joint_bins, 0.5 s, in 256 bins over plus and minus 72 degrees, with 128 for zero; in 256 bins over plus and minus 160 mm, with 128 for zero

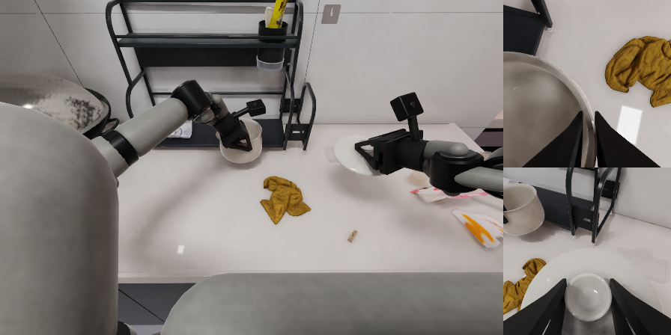R joints -25 105 -47 -146 72 -6 11, 457 -204 213, 80 38 -46, 43 -90 -1, 38. L joints -37 38 -36 -103 6 46 -61, 562 69 117, 11 -53 -84, -97 -25 3, 11. Torso joints 636. Base. Camera 62 58 550, 69 0 -72, 0 -100 0

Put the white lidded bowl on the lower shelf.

128 125 129 127 128 132 131 0 117 99 136 181 108 103 114 0 128 128 128 128
